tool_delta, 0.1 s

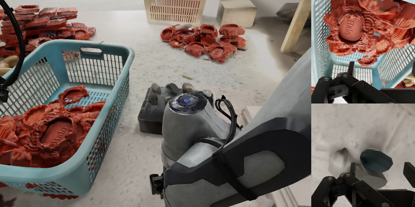R 56 597 292, 1 100 0, -97 1 -23, 76. L -348 282 330, -3 88 47, -100 0 -7, 88. Camera 672, 0 66 75, 100 0 0

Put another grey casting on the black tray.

R498502536500500500499
